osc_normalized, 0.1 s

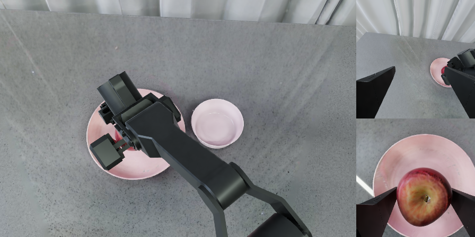R 461 41 69, 35 22 -91, 54 -84 1, 77. L 345 249 383, 77 0 -63, 0 -100 0, 86. Camera 159 -34 785, 42 -3 -91, -8 -100 0

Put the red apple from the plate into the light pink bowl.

[0.002, -0.003, 0.032, -0.002, 0.008, 0.000, -0.59, 0.000, 0.000, 0.000, 0.000, 0.000, 0.000, -1.00]
